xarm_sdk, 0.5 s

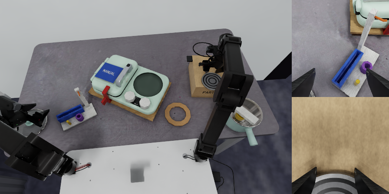R 401 -437 121, 18 -2 -98, -12 -99 0, 51. L 222 387 199, 69 -38 -61, -48 -88 0, 71. Camera -146 -44 865, 50 -3 -87, -9 -100 -1
right.set_servo_cartesian([401.1, -436.7, 120.8, -180.0, -10.4, -7.0])
right.set_gripper_position(497)
left.set_servo_cartesian([221.7, 387.4, 199.1, -179.8, -52.1, -28.7])
left.set_gripper_position(690)

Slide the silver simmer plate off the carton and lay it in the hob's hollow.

right.set_servo_cartesian([366.5, -433.5, 151.7, -189.9, -11.9, 4.0])
right.set_gripper_position(504)
left.set_servo_cartesian([221.7, 387.7, 199.1, -179.7, -52.0, -28.7])
left.set_gripper_position(698)
